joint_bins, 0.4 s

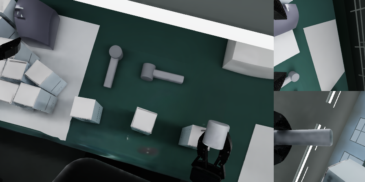R joints 36 -27 19 -92 -133 47 69, 240 -192 312, 87 10 48, 12 91 -40, 31. L joints 14 16 44 -131 -16 54 -78, 366 449 334, 75 -29 -60, -36 -93 1, 105. Camera 159 12 964, 20 6 -98, 27 -96 0

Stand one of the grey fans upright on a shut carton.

141 134 144 116 82 133 108 0 128 128 128 128 128 128 128 255
